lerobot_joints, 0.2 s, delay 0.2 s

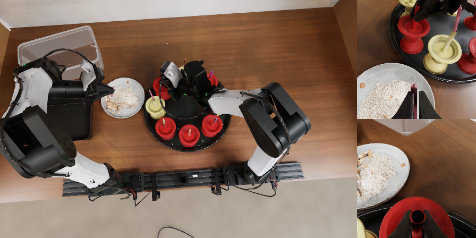R joints 32 105 46 30 -22 -12, 362 52 109, 48 75 -45, 84 -55 -2, 10. L joints 21 101 74 -74 53 94, 313 233 170, 20 -79 -58, -93 -34 13, 4. Camera -8 11 812, 29 -1 -96, -7 -100 -1
{"right_j1.pos": 32.3, "right_j2.pos": 105.3, "right_j3.pos": 46.0, "right_j4.pos": 29.7, "right_j5.pos": -22.2, "right_j6.pos": -11.5, "right_grip.pos": 11, "left_j1.pos": 21.4, "left_j2.pos": 101.3, "left_j3.pos": 73.9, "left_j4.pos": -73.7, "left_j5.pos": 53.1, "left_j6.pos": 94.3, "left_grip.pos": 4}

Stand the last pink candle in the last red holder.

{"right_j1.pos": 32.3, "right_j2.pos": 105.3, "right_j3.pos": 46.0, "right_j4.pos": 29.7, "right_j5.pos": -22.2, "right_j6.pos": -11.5, "right_grip.pos": 6, "left_j1.pos": 12.4, "left_j2.pos": 95.9, "left_j3.pos": 65.3, "left_j4.pos": -49.3, "left_j5.pos": 67.9, "left_j6.pos": 69.5, "left_grip.pos": 0}
